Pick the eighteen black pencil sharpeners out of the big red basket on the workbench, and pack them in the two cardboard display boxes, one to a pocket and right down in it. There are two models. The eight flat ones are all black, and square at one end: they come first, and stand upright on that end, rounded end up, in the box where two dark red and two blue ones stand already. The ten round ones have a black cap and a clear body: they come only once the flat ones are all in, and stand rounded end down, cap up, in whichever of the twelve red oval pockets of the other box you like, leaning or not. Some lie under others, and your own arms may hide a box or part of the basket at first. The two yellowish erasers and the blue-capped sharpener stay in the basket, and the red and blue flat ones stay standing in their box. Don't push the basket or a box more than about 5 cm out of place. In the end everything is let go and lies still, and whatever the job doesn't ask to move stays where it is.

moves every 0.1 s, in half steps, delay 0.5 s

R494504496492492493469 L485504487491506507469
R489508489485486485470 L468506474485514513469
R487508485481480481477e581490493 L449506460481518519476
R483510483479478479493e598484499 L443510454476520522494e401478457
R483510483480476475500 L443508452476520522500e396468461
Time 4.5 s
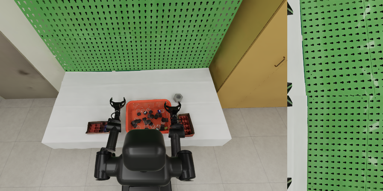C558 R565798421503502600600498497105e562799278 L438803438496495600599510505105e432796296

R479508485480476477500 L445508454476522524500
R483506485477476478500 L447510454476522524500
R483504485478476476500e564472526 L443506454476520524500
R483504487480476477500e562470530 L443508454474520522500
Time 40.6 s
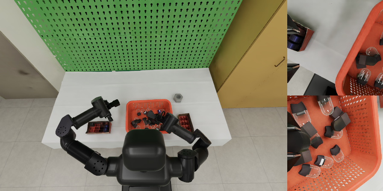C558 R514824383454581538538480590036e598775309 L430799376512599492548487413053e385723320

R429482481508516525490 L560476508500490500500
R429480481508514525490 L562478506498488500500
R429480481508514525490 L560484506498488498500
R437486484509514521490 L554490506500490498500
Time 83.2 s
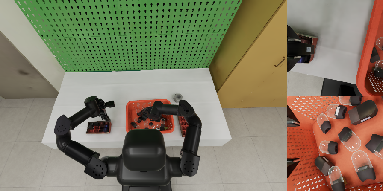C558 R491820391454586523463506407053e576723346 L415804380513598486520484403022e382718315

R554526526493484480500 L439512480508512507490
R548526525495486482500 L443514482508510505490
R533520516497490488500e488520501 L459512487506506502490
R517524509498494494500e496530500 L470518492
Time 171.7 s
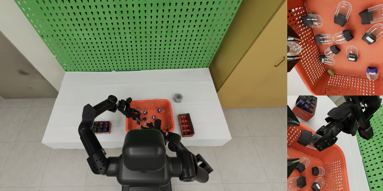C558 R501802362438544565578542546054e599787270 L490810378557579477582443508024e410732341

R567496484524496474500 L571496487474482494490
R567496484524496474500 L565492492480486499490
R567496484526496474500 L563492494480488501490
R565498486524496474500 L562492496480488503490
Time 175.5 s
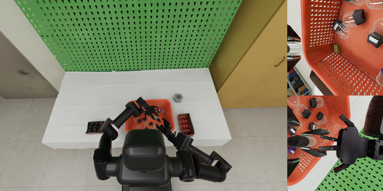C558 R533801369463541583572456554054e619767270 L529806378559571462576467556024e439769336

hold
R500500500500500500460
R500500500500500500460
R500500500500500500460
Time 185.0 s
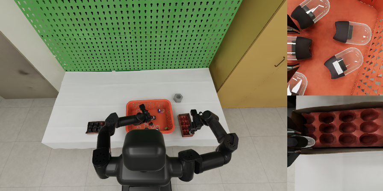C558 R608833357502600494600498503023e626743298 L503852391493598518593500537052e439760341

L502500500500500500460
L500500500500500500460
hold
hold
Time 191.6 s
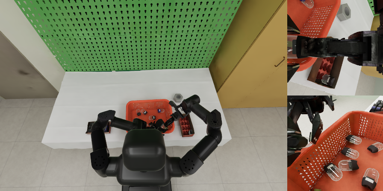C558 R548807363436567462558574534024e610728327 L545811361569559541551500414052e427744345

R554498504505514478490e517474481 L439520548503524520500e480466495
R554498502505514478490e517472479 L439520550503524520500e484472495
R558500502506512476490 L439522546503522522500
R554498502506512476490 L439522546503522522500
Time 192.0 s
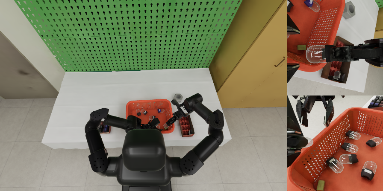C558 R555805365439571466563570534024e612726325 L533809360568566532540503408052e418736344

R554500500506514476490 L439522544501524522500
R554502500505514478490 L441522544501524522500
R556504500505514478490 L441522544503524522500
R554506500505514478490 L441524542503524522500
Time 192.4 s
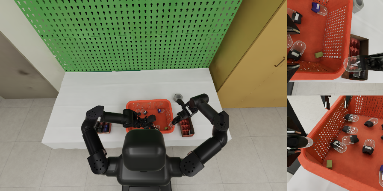C558 R566805366449582475576557530024e616722321 L522814368562576519520508402052e415728344

R554508500507514478490 L441524542501526522500
R554510500507512478490e511482479 L441522542501526520500e512498505
R554510500505512478490e509484481 L441522542503524520500e512502505
R556508500506514476490 L441526540501524522500
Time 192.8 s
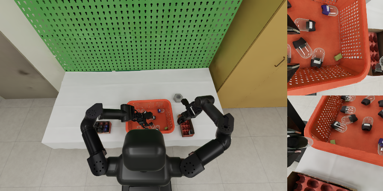C558 R578805367462591483588541524024e619719316 L510818375553585508501509400052e416723344

R552508501506514476490 L441528538501524522500
R552514500505514478490 L443526540501524520500
R546516499505512480490 L448526533501522518500
R532514496503508486490 L464522524501514514500
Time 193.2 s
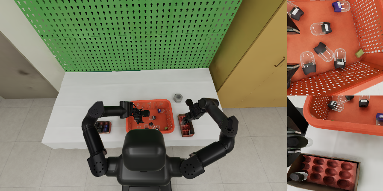C558 R589807368476597491595525517024e622717312 L498823383540592500480509402052e419720345

R514518497500504494490 L479528511499506508500
R508524499 L489532507500504504500
R506528494500502498490 L490534503498504504500
R506524496 L492528501500504504500
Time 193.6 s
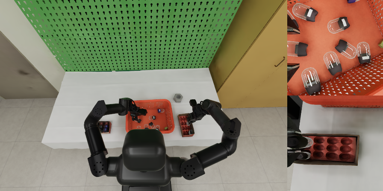C558 R601809369493600498599508508024e624717308 L487827390526596494461504408052e422721347

R504520494498500498490 L494522502500504504500
R504516496498500496490 L494520502
R504514496 L494518502e498522500
R502516496 L494518502500502502500e496522498
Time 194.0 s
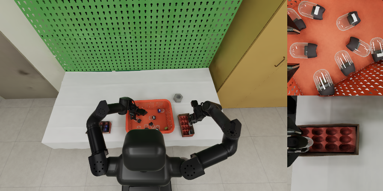C558 R605812369497600500600503505024e624718307 L483832393521598493456502410052e425724348

R502516496500502500490 L496518502
R500512496 L496514500500502502500
R500508496 L498508498
R498504496
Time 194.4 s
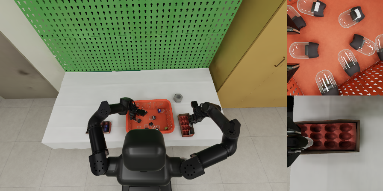C558 R606815369499600500600501504024e624719307 L482836393518598492454501411052e427727348

R498504496
R498504496
R498504496
R498502496
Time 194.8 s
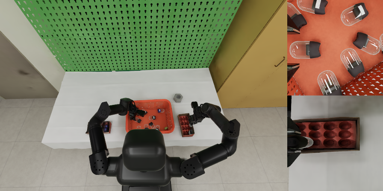C558 R606817369500600500600500503024e624719307 L481839394517598492453501412052e427729348

hold
hold
hold
hold
R500506500500500498490 L500506500
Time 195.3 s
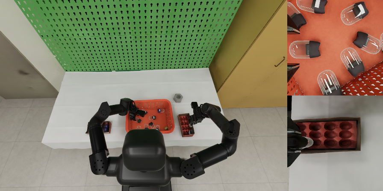C558 R606817369500600500600500503024e624719307 L481839394517598492453501412052e427730348

R500512500500500496490 L502510500
R498516500 L502514498
R498516500 L504514498
R500514500 L504516498500498500500
R502514500 L504516500
R502516500 L502516500
R502516500 L504514498e496520498
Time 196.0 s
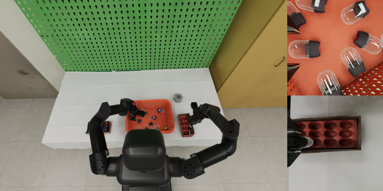C558 R606819369501600500600499503024e624720308 L481840393517598492453501412052e428731348

R502516500 L504514498e494520496
R502514500 L504514496
R502514500 L502514498500496498500
R502514500 L504514500
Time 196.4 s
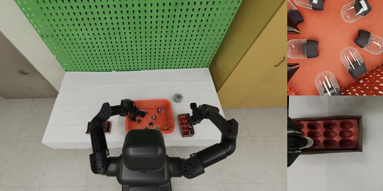C558 R606822369501600500600499503024e624721308 L482843393517598491453500412052e429733348

R502516500 L504514498
R504516500 L504514498
R504516500 L506514498
R504514500 L504514500
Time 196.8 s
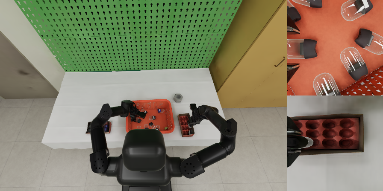C558 R606825368501600500600499503024e624722309 L482846393517598492453501412052e429736348

R504514500 L504514500
R504514500 L504514500500498500500
R504516500 L504508500e498518496
R504516500 L504504500e494514496
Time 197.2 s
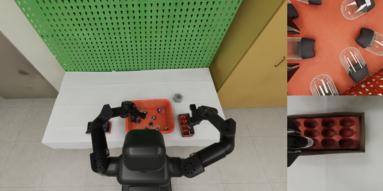C558 R606827368501600500600499503024e623723310 L483849392517598492454501411052e429738347

R502514500
R502514500
R502510502
R502504500
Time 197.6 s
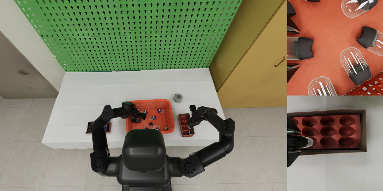C558 R607830368501600500600499503024e623723311 L483851392517598492454501411052e430740347

hold
hold
R500500502500500500532 L500498500500500500460
R500500502500500500532 L500498500500500500460
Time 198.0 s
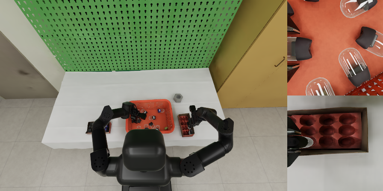C558 R607833368501600500600499503024e622724311 L484852392517598492455501411052e430742347

R502500500500500500527 L500500500500500500460
R500500500500500500510 L500500500500500500460
L500500500500500500460
L500500500500500500460
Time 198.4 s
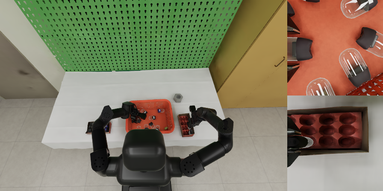C558 R607833368501600500600499503025e622725312 L483852392517598492455501411047e430742347

hold
hold
R500472500
R500444500
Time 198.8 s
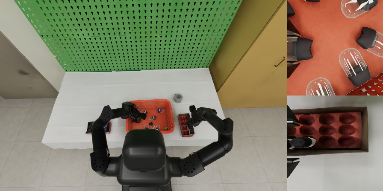C558 R607833369501600500600499503054e622724312 L483852392517598492455501411040e430742347

R491416507502498504500 L500466502
R481406511501498508500 L500432502
R465426518501496518500 L522422501501492490490
R453450519500494524500 L544434495501484482490e468476496
R471476512499496514500 L535462492501490488490
R469480512499494516500 L541474489499490486490
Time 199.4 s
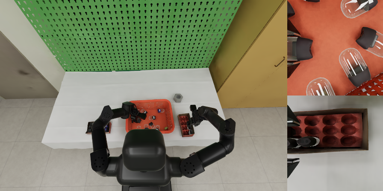C558 R607827367501600499600499503054e623722310 L483851392517598492455500411040e429741347

R455478511496492524500 L553476488497484482490
R447476514496492526500 L561474482497482480490
R447478514496494526500 L561474480497482480490
R449478513496494526500 L561474480497482480490
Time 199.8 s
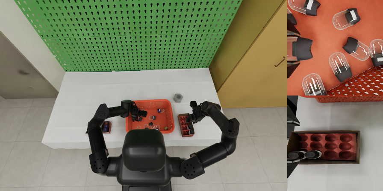C558 R600814369489599498599511506054e623719309 L488839391524597493461503408040e424735347

R449478513496492526500 L561474482499482480490
R447478512496492526500 L561474480497482480490
R447478512496492526500 L561474480497482480490
R449480513496492526500 L561474482497482480490e493530491
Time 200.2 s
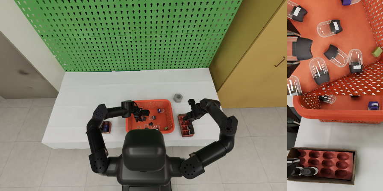C558 R591810372473596494595528510054e621718313 L498834389536593495472506404040e422735346

R449480513496494524500 L562476478497482480490e495534492
R447480510496494524500 L564476478497482478490
R447478510496492526500 L562476478497482478490
R447484510496492526500 L559474480497482480490
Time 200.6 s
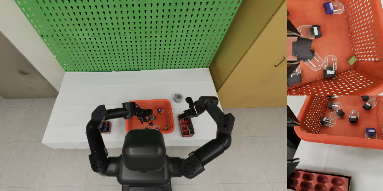C558 R580805374454588490587547514054e618718317 L511828385549587500487508401040e421737345

R445490510496494524500 L560476478495482480490
R446508502497496516500 L562476478497484480490
R452520497499496508500 L558478478497486482490
R464520494 L543484483497490488490
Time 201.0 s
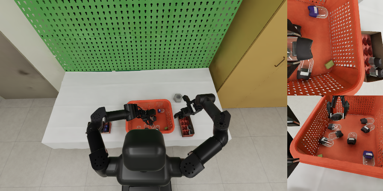C558 R569801376439578485576563516054e614719322 L523823382561579507501508400040e420742344

R472518492 L535486486499492490490
R476516494 L531488490499492490490
R478516493 L529490488499492490490e507526492
R480512495 L523492490499494492490e505524492
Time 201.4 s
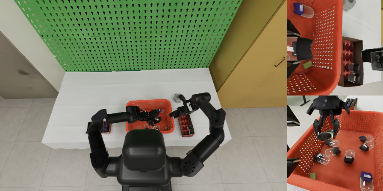C558 R558800377430568481566573517054e611722326 L534818379570570514515505401040e421748343

R484510495 L519494489498496494490
R486508497 L517494493498496494490
R488508497 L517492493498496494490
R486508497 L517494493498496496490
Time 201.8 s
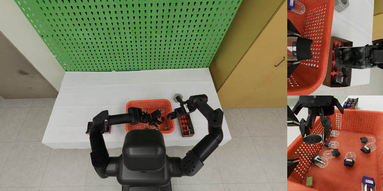C558 R553804376429568481566573518054e610724327 L541815377574565519522503402040e423751342

R486508495 L517492493500496496490
R490504495 L512494495
R494500498 L506498496
hold
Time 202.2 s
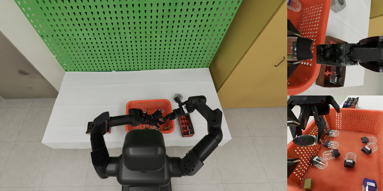C558 R551806376429568481565574518054e610725327 L544814376576562521525502403040e424754341

hold
hold
R496498504500500502460
R496498506500500502460
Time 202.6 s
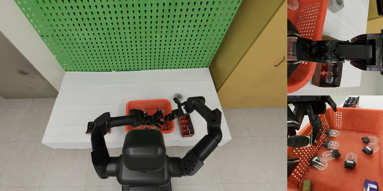C558 R549808375429568480565574518054e609726327 L546813375577560522527501404040e425756341

R500500506500500500460
R500500504500500500475
R498498502500500500477
R498498500500500502477
R498498500500500502477
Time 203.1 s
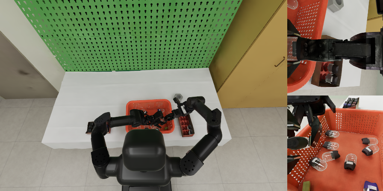C558 R549807375429567480565574518035e609726328 L547812375577560522527501404040e425756341

hold
hold
hold
L500500500500500500514
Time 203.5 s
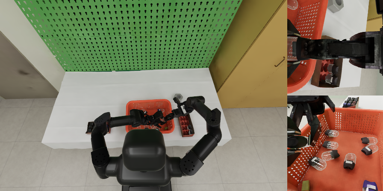C558 R549808376429567480565574518024e609726328 L547812376577560522527501404040e425756341

L500500500500500500514
L500500500500500500512
R502502500
R502502500
hold
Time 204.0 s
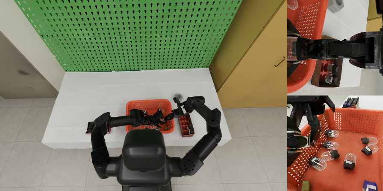C558 R549808376429567480565574518024e609726328 L547812376577560522527501404040e425756341

hold
L484490497
L470482494
R522490499500502494490 L454480505500502506500
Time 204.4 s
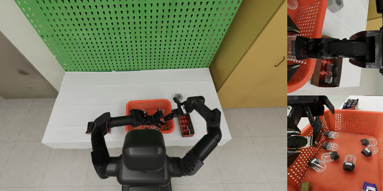C558 R548807376428567480564575518024e609726328 L547812375577560522527501404052e425755341

R542478501501502490490 L445486514499504510500
R559478490503506482490 L446498528499506516500
R565488480506508474490 L450514535499506520500
R568494471504508470490 L457524541499506522500
R564496468504508468490 L463530544499508522500
R562498466504508468490 L465530544499508522500
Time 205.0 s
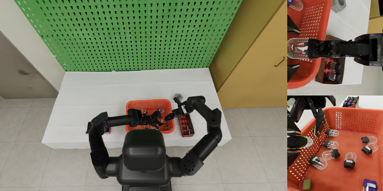C558 R551806376430569481567573517024e610725327 L541810374576562520526500403052e420753340

R564500466504510468490 L463530544499508522500
R562502468506510468490 L465530544499508522500
R562504468506508470490 L465532546499508522500
R560508468504508470490 L465532544499508522500
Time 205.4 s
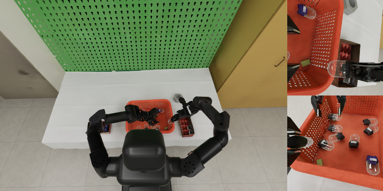C558 R564805372445582487581557516024e617721319 L531814380567573514520501402052e420747342

R560510468504510470490 L463532544499508522500
R558512468504508470490 L467536540499508520500
R552512469504508474490 L472536536501506518500e538508505
R534508478503506482490 L480528525501504514500
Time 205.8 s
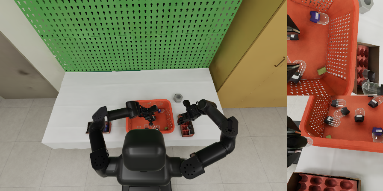C558 R578806366466594493593535512024e623718310 L524821387556582508513501401052e425743345

R519518485503502490490 L493528512498502506500
R511524491500502494490 L497528508500502504500
R511528489498502496490 L495530508
R509524491500502496490 L500522504500500504500
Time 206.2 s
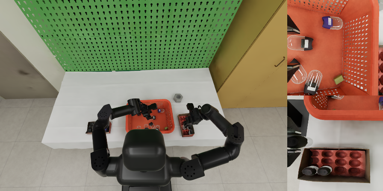C558 R591808360488599498599512507024e627718301 L517828395544590504507501400052e432741347

R507520492 L498518504
R507516492498500496490 L500516504
R507516492 L498516504500502502500
R504516494500500498490 L498514504
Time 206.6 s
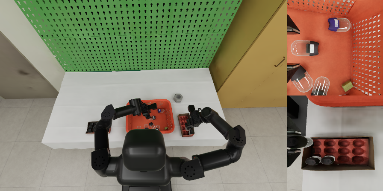C558 R596812358496600500600504505024e629719298 L516833397540592503505501400052e437743348

R506516494500502498490 L498514504
R502510494 L498510504e504516496
R500506494 L498506502e502514496
R500502496
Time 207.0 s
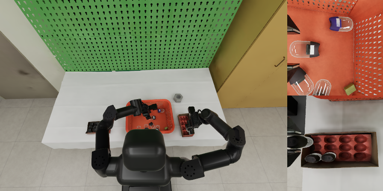C558 R597815357499600500600501504024e629720297 L516837398539592503505501400052e439745347

R500502496 L496500502
L496500504
hold
hold
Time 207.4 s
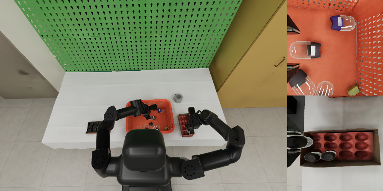C558 R598817356500600500600500503024e629721297 L516839398538593502503501400052e440746347

hold
hold
hold
R502506502500500496490 L502506500
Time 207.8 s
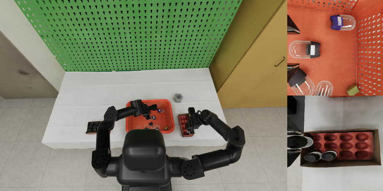C558 R598817356500600500600500503024e629721297 L515839398538592502504501400052e440747347

R504510504499500492490 L506510500
R502512502 L508514497
R500514502 L508514497
R502516502 L506516498
R500514502 L506516498
R500514502 L506516496
R500514502 L506516496
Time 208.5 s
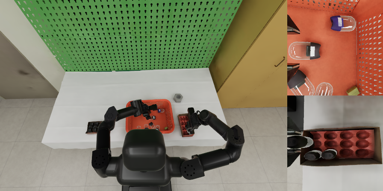C558 R599819356503600499600497503024e629721298 L516840399538592503504501400052e441748347

R502514500 L506516498500502502500
R502514500 L506516498
R502514502 L506514498e511520493
R502514502 L506516498e509522491
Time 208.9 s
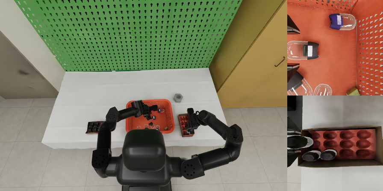C558 R598822356503600499600497503024e628721300 L517843399538592503504501400052e443749346

R504514502 L510516495
R504516502 L508516495
R506514502 L508514499
R506514500 L506514498
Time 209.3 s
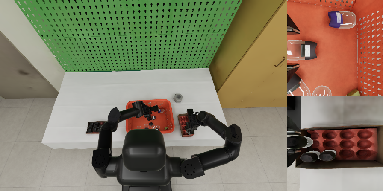C558 R599824356503600499600497503024e628722301 L518845399537593503503502400052e446751345

R504514502 L508514499
R504514502 L506516496
R504514502 L504510496
R504514500 L502506498
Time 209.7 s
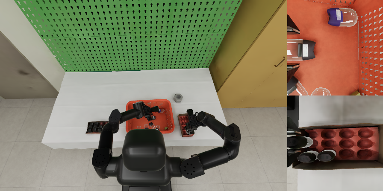C558 R599827356503600499600497504024e627723302 L519848399537593502503501400052e447754344

R502514500
R502514502
R502514502
R502514502 Le498512494
